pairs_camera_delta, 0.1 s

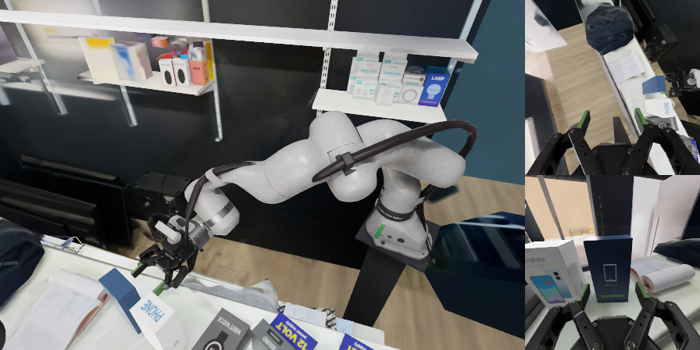R -326 301 777, -59 59 -56, -80 -36 47, 91. L -429 260 348, -40 47 79, 59 -52 61, 91. Camera 814, 0 -78 -63

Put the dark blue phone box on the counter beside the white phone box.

R: position x=+20 y=-16 z=+2 rotation rx=+0.1 ry=-0.4 rz=+0.8 | L: grip=+1
